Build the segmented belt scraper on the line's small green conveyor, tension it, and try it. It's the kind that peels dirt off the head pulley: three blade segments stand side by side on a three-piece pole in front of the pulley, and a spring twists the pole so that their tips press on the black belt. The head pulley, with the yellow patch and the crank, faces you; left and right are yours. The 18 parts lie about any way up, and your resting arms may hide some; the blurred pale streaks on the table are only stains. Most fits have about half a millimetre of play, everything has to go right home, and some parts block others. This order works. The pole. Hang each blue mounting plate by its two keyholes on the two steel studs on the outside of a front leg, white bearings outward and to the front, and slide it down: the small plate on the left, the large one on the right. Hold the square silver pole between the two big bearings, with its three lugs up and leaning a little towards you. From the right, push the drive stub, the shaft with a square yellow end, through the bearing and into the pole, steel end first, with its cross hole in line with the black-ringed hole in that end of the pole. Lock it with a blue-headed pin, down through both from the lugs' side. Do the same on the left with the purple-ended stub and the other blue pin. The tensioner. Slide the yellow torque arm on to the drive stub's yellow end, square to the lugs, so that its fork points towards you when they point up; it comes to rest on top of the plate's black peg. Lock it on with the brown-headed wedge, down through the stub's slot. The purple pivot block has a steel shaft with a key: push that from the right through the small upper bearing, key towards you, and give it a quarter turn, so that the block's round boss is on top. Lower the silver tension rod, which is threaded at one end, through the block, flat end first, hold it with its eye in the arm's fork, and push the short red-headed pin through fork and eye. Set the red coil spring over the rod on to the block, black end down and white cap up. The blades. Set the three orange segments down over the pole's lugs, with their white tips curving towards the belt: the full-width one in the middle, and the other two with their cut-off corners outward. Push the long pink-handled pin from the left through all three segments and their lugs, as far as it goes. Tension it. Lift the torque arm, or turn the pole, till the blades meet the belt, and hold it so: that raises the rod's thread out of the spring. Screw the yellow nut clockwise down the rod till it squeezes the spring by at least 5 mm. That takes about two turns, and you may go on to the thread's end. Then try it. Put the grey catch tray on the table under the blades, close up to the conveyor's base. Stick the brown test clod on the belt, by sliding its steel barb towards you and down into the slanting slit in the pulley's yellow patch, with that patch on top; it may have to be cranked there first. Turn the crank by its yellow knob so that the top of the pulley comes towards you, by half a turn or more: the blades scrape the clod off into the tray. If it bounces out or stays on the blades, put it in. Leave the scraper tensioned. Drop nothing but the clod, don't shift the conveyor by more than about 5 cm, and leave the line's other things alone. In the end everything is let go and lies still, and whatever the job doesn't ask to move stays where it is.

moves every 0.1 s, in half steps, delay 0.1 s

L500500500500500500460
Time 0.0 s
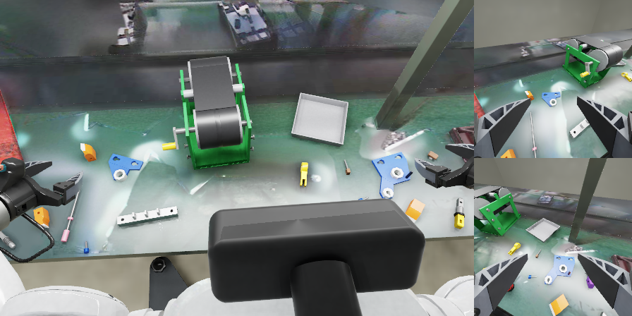C560 R611663344467558575592501540089e628597222 L406662336528556578594499467090e437651230

L500500500500500500460
L500500500500500500464
L500500500500500500483
L500500500500500500493
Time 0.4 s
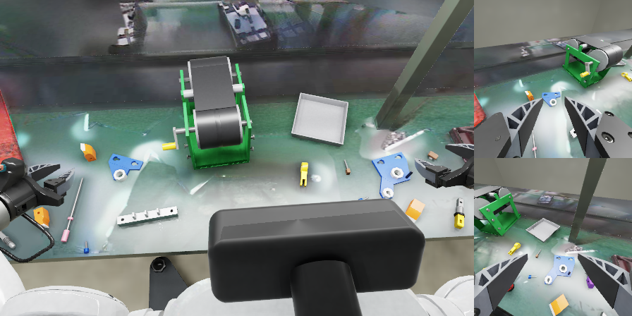C560 R611663344467558575592501540089e628597222 L406662336528556578594499467044e437651230

hold
hold
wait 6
L506500506500502500500e498500502
L518500521502510504500e491498509
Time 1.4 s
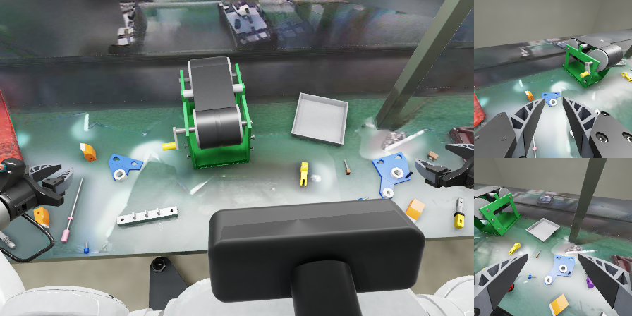C560 R611663344467558575592501540089e628597222 L406662336528556577594499466040e436651230

L535498543505520508500e480498521
L554498560509528511500e472494530
L569498571509536515500e465492539
L583502575509542517500e458488547
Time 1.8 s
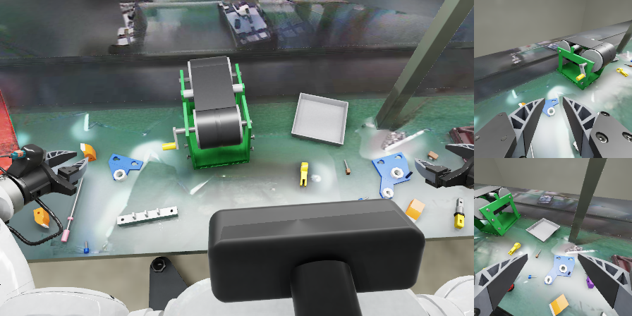C560 R611663344467558575592501540089e628597222 L415662345537555575587506452040e432650235

L589504575510544521500e454482551
L593512569510546523500e452478550
L592520557510546523500e452472550
L583528544508546525500e452468550
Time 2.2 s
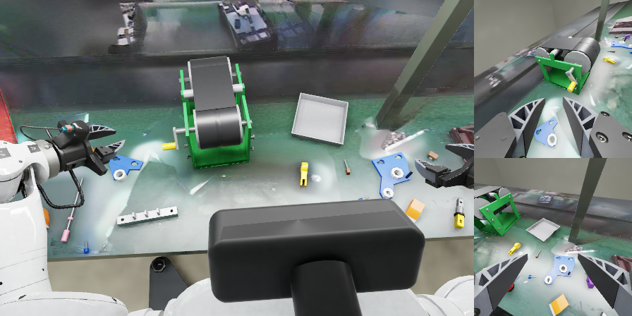C560 R611663344467558575592501540089e628597222 L433664359551557565566523428040e424647244

L570538531506544525500e452464547
L555542520504540522500e455462543
L539548509502536522500e459462537
L524548500502530520500e464462529
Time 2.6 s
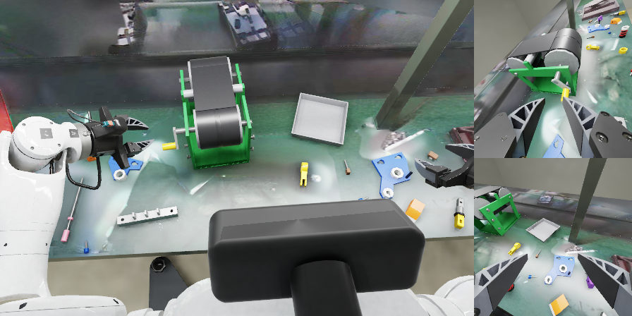C560 R611663344467558575592501540089e628597222 L447672365559563550536535414040e415640253

L510544495501524518500e468466524
L499540492499520516500e475470518
L494528494499514512500e481476515
L494516496500508506500e489486507
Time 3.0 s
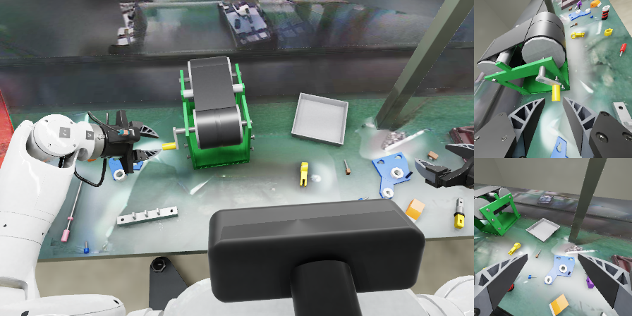C560 R611663344467558575592501540089e628597222 L450681363559570541517538409040e409634257

L498506498e496494504
hold
hold
hold
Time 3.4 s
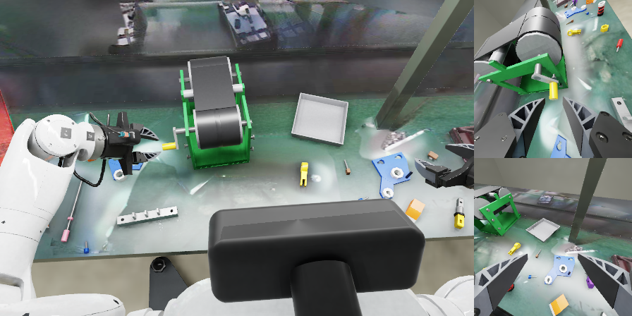C560 R611663344467558575592501540089e628597222 L449682363559571539514539409040e408632258

hold
L504506504
L508510507
L514512507
L512510507
L512508507
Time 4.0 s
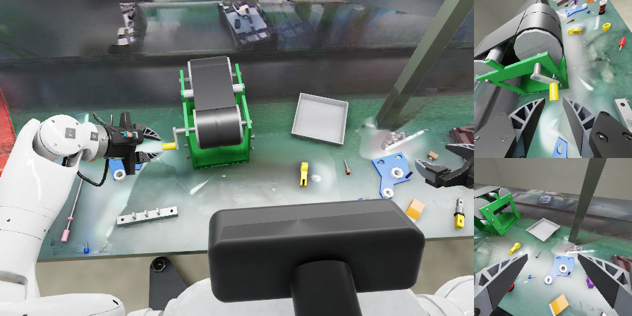C560 R611663344467558575592501540089e628597222 L451684364559571539514538409040e409633259

L510508505
L510508505
L508508505
L508506505
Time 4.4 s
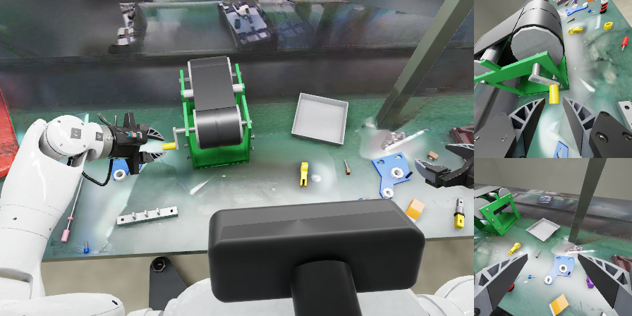C560 R611663344467558575592501540089e628597222 L452686365559571539514538409040e410634260

L508506505
L508508505
L506506502
L506506502
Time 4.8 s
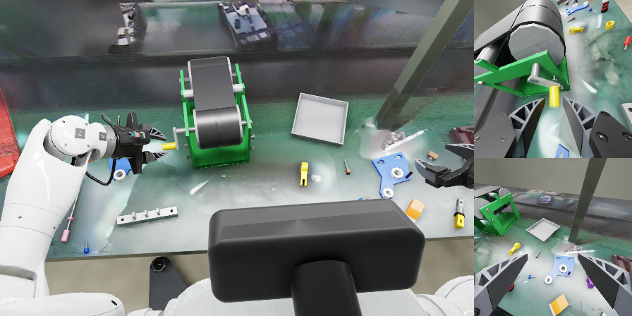C560 R611663344467558575592501540089e628597222 L454687366559571539514538409040e411635261

L508508505
L508508505
L508506505
L508506505
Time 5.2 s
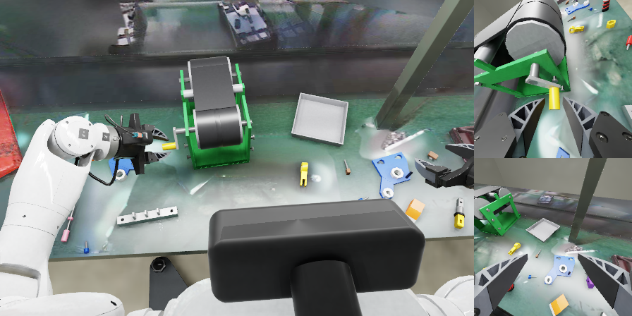C560 R611663344467558575592501540089e628597222 L455688366559571539514538409040e412635262

L506504502
L504502500
hold
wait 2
L502502500500500500460
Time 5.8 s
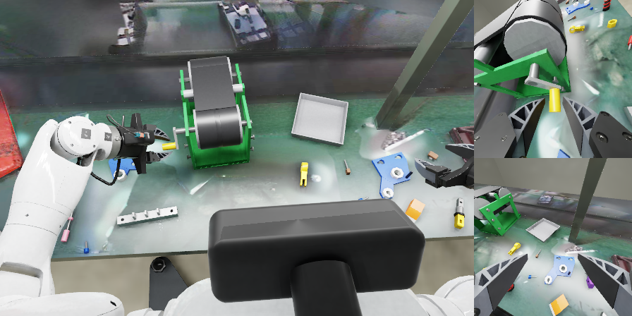C560 R611663344467558575592501540089e628597222 L455689367559571539514539409040e412635262

L500502500500500500460
L500500500500500500474
L500498502500500500483
L500498500500500500483
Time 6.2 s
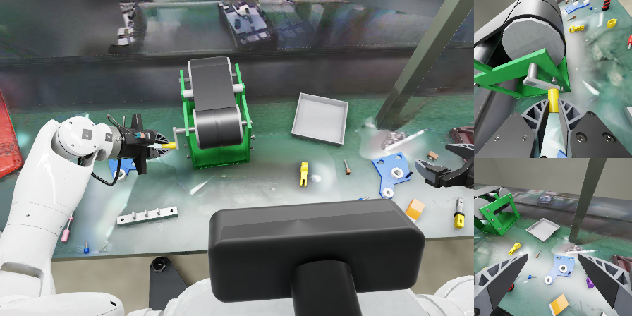C560 R611663344467558575592501540089e628597222 L455689367559571539514538409018e412636263

L500498500500500500483
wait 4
L497502510
L496506520
L496506528
L496504530
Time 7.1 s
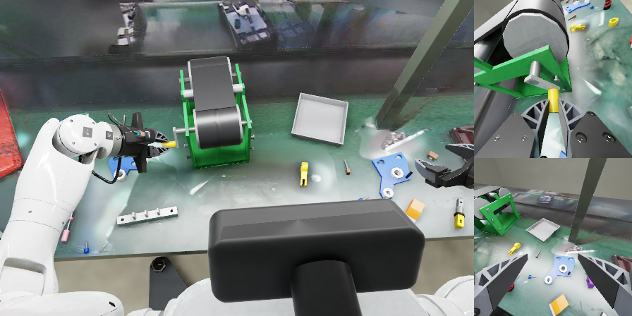C560 R611663344467558575592501540089e628597222 L455690369559571538514538409018e413636265

L496500530
L496498528
L496494528
L496490526
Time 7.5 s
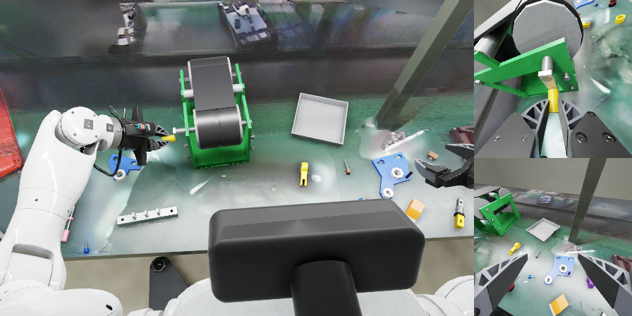C560 R611663344467558575592501540089e628597222 L454690374559571539514538409018e415635270

L497492518
L497490516
L496486520
L496480522
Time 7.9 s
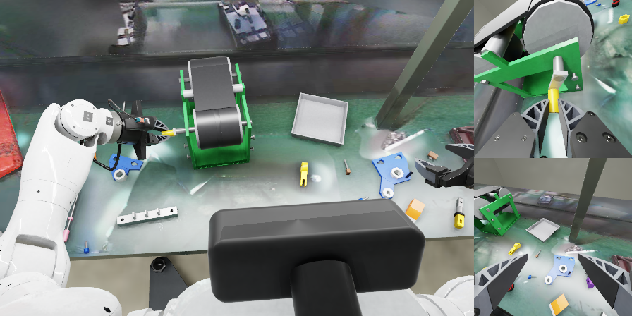C560 R611663344467558575592501540089e628597222 L454689377559571538514538408018e416634273

L496478522
L497476516
L497474514
L497474510
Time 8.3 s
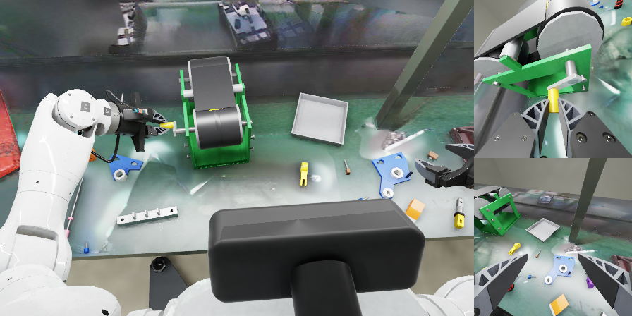C560 R611663344467558575592501540089e628597222 L453684380559571539514538409018e417633276

L497472508
L498480504
L500490502
L500498502
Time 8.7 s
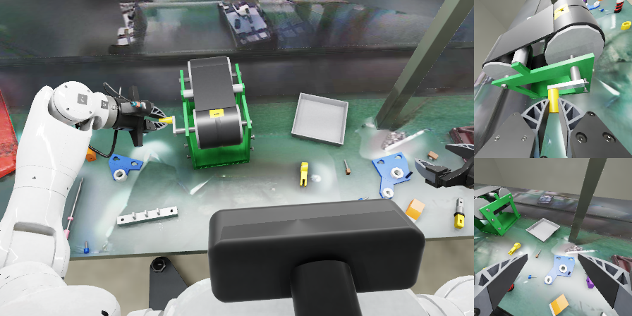C560 R611663344467558575592501540089e628597222 L453681381559571538514538409018e417632277

hold
hold
L500498502500500500523
L500498502500500500523
L500500502500500500519
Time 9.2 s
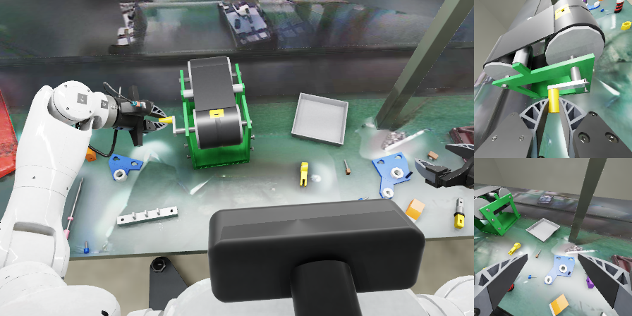C560 R611663344467558575592501540089e628597222 L453680382559571539514538409029e417632277

hold
hold
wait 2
L492492495
L485484489
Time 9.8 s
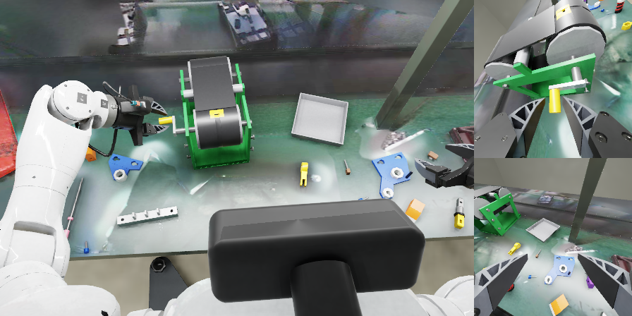C560 R611663344467558575592501540089e628597222 L453680382559571539514538409040e416631277

L485484491
L485486491
L485484489
L479480488
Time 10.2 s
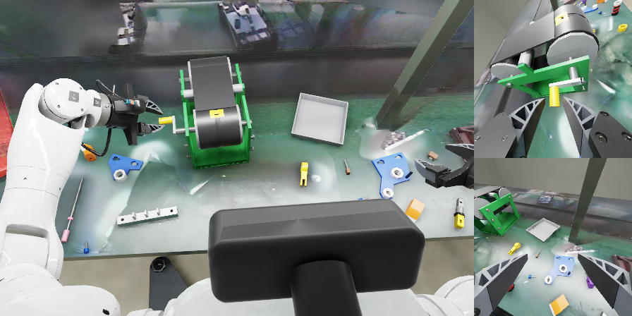C560 R611663344467558575592501540089e628597222 L451677380559571539514538409040e414631276

L479480486
L481480487e473482484
L487486491e477482488
L490496495
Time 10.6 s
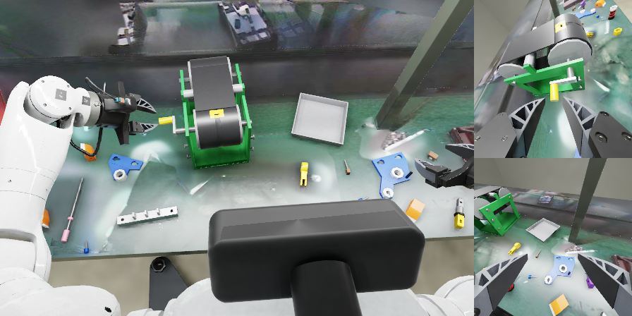C560 R611663344467558575592501540089e628597222 L447673378560571538514538409040e411629274

hold
hold
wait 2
R494500504500496500500e504496506
R473504514502488496500e512486527
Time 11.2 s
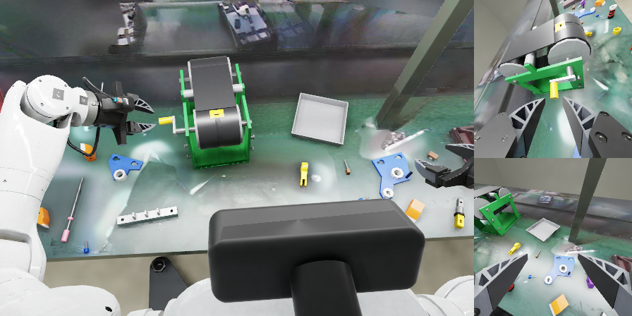C560 R611663344467558575592501540089e629597224 L447672377559571539514538409040e410628273

R444508528506476494500e522476554
R411514535508464495500e528470582
R379528531508456497500e526468606
R350538521508448501500e519474624
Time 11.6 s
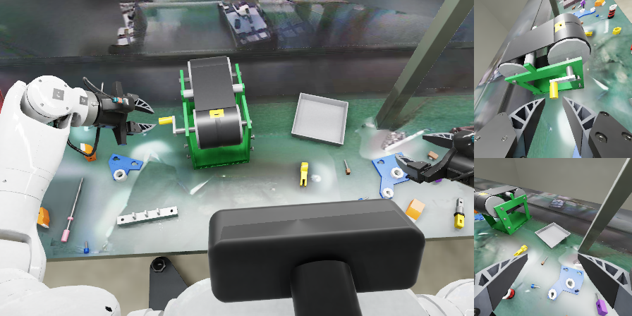C560 R597664350454554571582495557089e632593235 L447672377559571539514538409040e410628273

R327544501506444506500e508486635
R315546482505444512500e494498636
R312542464505448518500e480514631
R325536449504452520500e471522616
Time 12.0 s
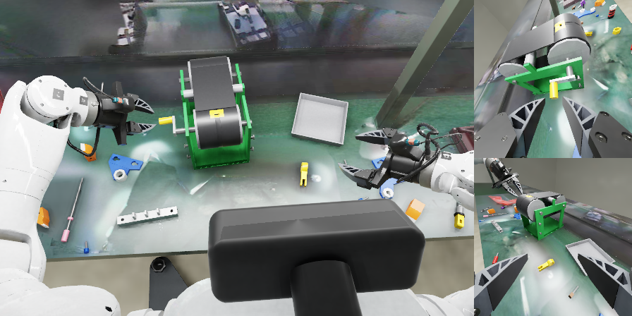C560 R562671350427546551556495583089e633590260 L447672377559571539514538409040e410628273

R352530441500460520500e469526596
R388522445499470518500e471526570
R432514465497482512500e481518543
R475508484498494504500e491508517
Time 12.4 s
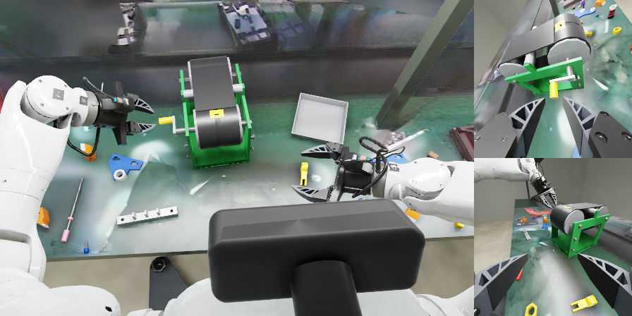C560 R535676340411534531533500594089e628595278 L447672377559571539514538409040e410628273

R494502496
hold
hold
hold
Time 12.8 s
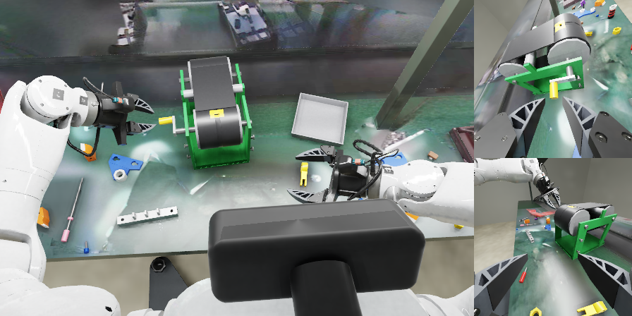C560 R533676339411533530532501595089e627595279 L447672377559571539514538409040e410627273

L502500500500502502500e498496502
L504496496495508512500e493482514
L503492492492514525500e488464525
L493486489489516535500e481448533
L475484484487516543500e479436535
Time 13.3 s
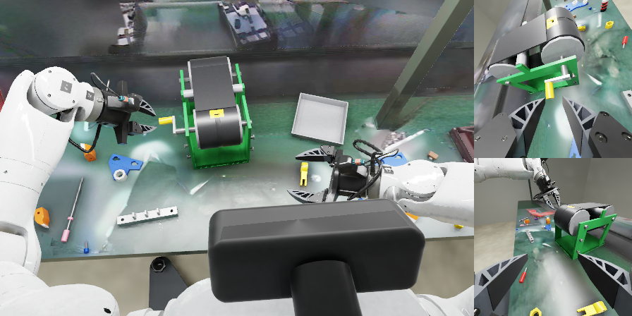C560 R533676339411533530532501595089e627595280 L447673375552579531504534406040e408623276

L453480480484514547500e477428532
L437476479485510545500e478428526
L429476481487504541500e481434517
L435478483491500533500e483448509
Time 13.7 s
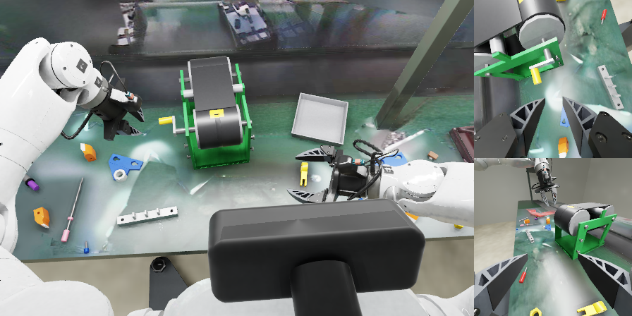C560 R533676339411533530532501595089e627595280 L438671370527595516487520403040e404610282

L457482489496500522500e490468503
L480490496499500510500e496486502
L496496500
hold
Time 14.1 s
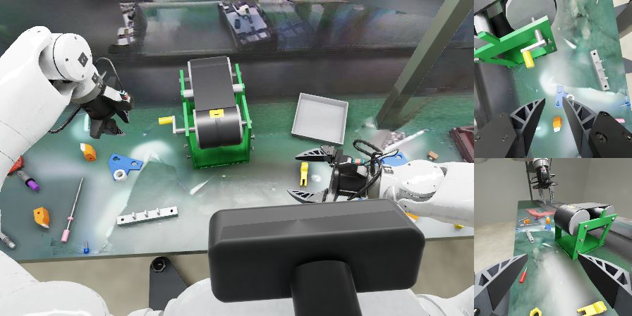C560 R533676339411533530532501595089e627595280 L431669368515598514485516402040e402604283

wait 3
L500506498498500502500e502500502
L500526494495500508500e506500506
L501552490493498515500e509502513
L499574486492498523500e515502519
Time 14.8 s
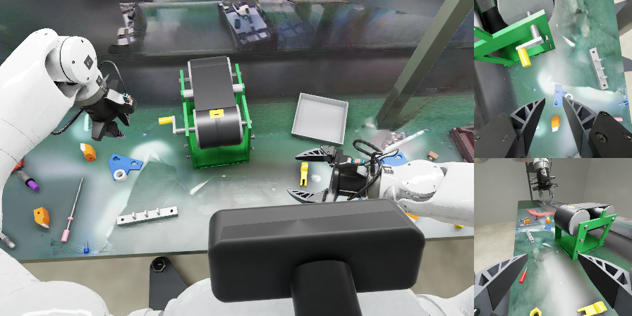C560 R533676339411533530532501595089e627595280 L431673367511599512485513402040e403604284

L491586481494500532500e516500523
L484590479495504538500e518500525
L476584476497506540500e522500526
L468576477499508542500e522498526
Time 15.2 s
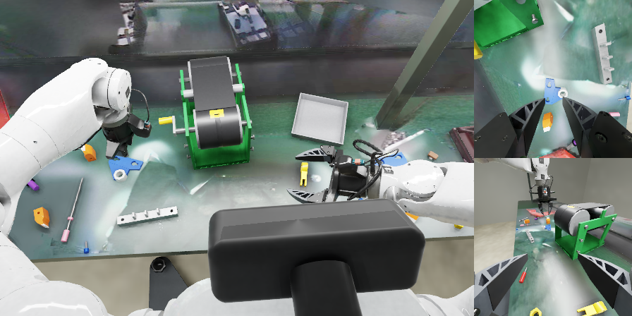C560 R533676339411533530532501595089e627595280 L427690363487599508484505401040e406604288

L457564483501510542500e522496526
L457548489503512538500e520496524
L458534493506512533500e515496517
L468522496504510524500e511496513
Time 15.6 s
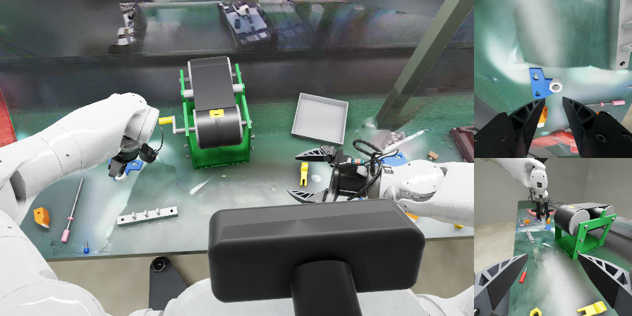C560 R533676339411533530532501595089e627595280 L418702359460591511477501403040e410604292

L482512499503508516500e509496509
L494502504502504506500e504498504
hold
L502498504
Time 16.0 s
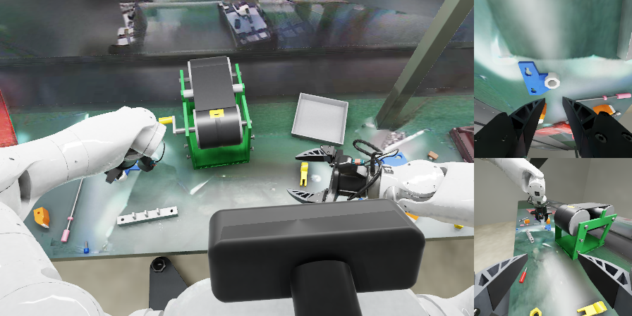C560 R533676339411533530532501595089e627595280 L414704359452587514473500404040e411604294

hold
hold
L502510502502500500516
L504518502502500500516
L508524499500500500509
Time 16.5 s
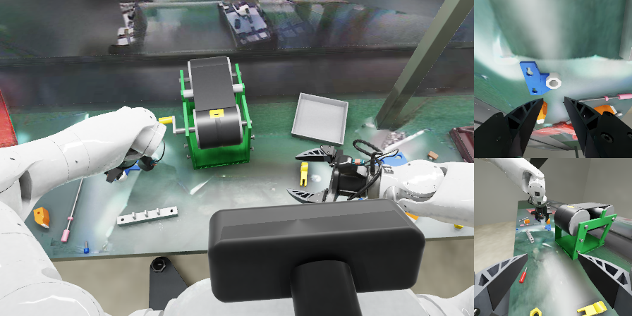C560 R533676339411533530532501595089e627595280 L415705359452586515473501404050e412604294

L508522499
L506522498
L504518500
L502516500
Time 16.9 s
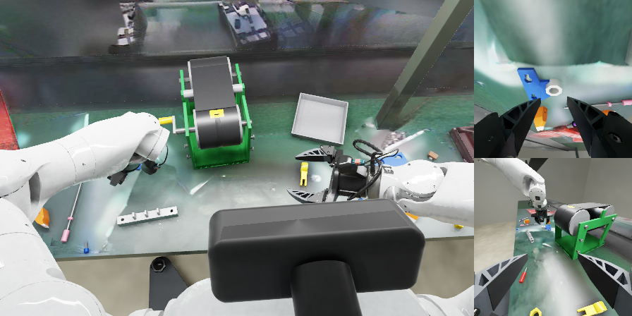C560 R533676339411533530532501595089e627595280 L415709359452586515473501404055e413606295

L502514500
L502514500
L502514500
L502512500
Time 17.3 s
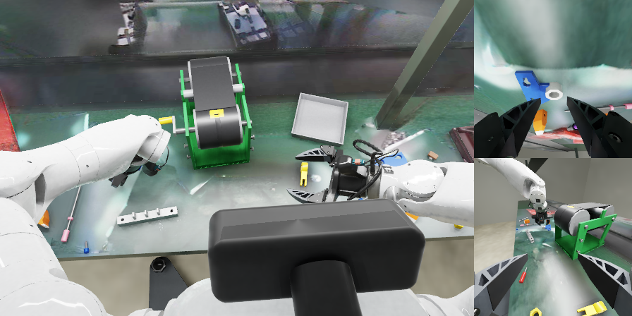C560 R533676339411533530532501595089e627595280 L415712359452586515473501404055e415608295

L500512500
L500512502
L502510500
L500508500
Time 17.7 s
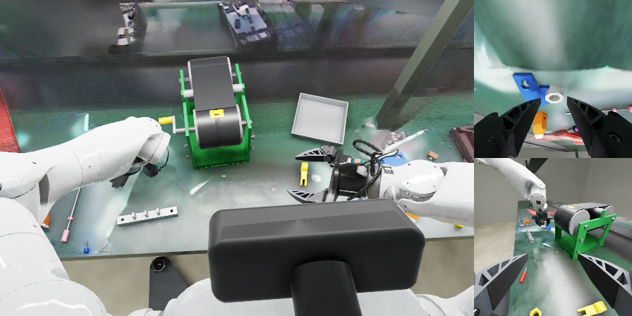C560 R533676339411533530532501595089e627595280 L415714359452586514473501404055e415609295

L498508502
L498510502
L498512500
L498512500
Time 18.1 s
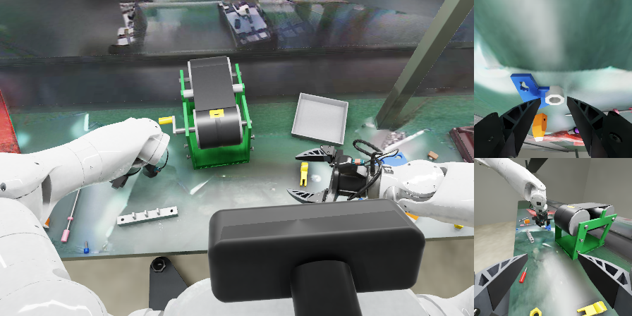C560 R533676339411533530532501595089e627595280 L414715360452586515473501404055e416610295

L498510500
L500508502
L500504500
L502502500
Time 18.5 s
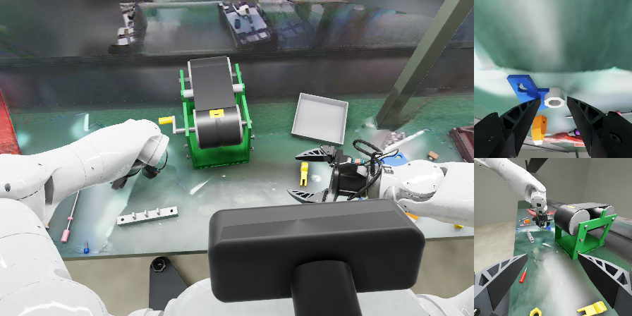C560 R533676339411533530532501595089e627595280 L414716360452586514473501404055e416611295

hold
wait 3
L502502500500502500460
L500502500500502500460
L500502500500502500460
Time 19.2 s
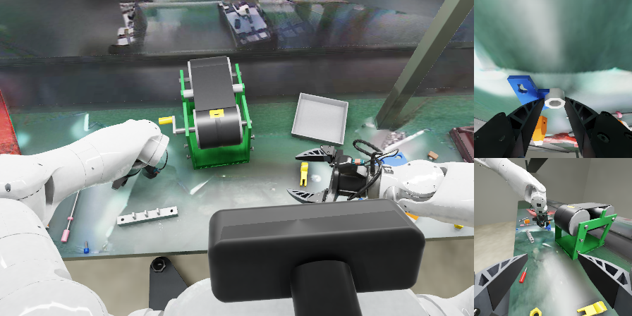C560 R533676339411533530532501595089e627595280 L414717360452586515472501404037e416611295

L500502498500500500469
L500500498500500500469
L500500498500500500469
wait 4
L500490500
L500478500
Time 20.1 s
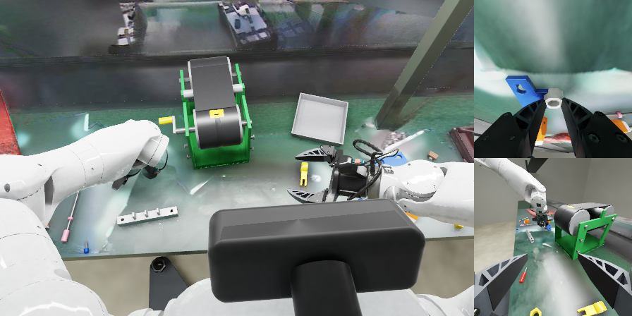C560 R533676339411533530532501595089e627595280 L414716359452587515472501404032e416610295

L498468502
L496474504
L498474504
L498470502
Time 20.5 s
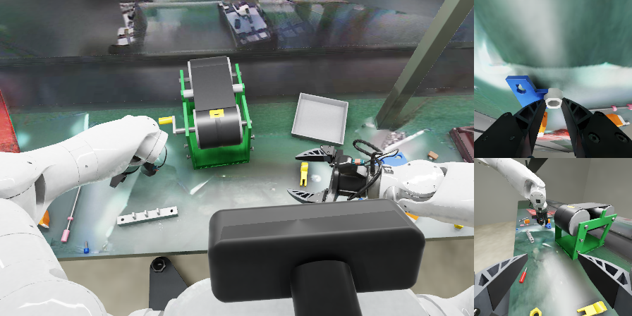C560 R533676339411533530532501595089e627595280 L414712359452587515472501404032e414608295

L498466504
L496474504
L498486504
L498496502
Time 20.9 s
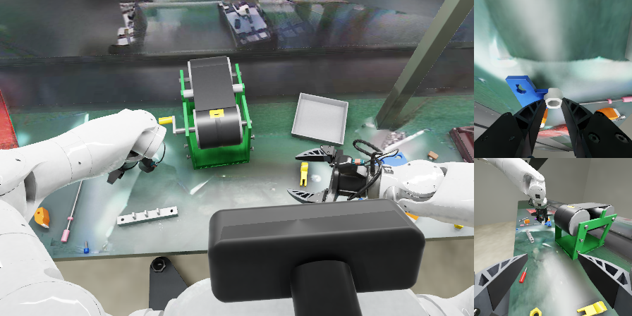C560 R533676339411533530532501595089e627595280 L414707360452587515472501404032e412605294

hold
hold
L499494490498496494490e489496491
L503482464494490477490e461486465
L506456442491484457490e431472431
